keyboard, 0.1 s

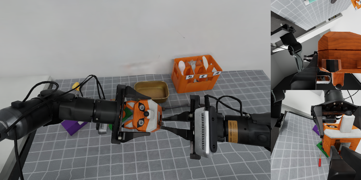R 66 354 189, -89 37 28, 9 -45 89, 12. L 13 343 211, 95 30 7, 8 -46 89, 82. Camera 616, -3 75 66, 100 3 0

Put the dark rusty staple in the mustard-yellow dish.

R> x12 L> x41
